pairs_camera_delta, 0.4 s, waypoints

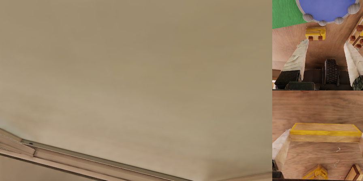R -152 6 1002, 24 49 84, -28 86 -43, 95. L 40 83 878, 5 13 99, -99 -14 7, 49. Camera 952, 0 -46 -89

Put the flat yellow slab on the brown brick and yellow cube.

R: position x=+40 y=+8 z=-49 rotation rx=-3.1 ry=+21.5 rz=-14.0 grip=-41 | L: position x=-35 y=-36 z=-15 rotation rx=-2.2 ry=-14.7 rz=+1.1 grip=+1
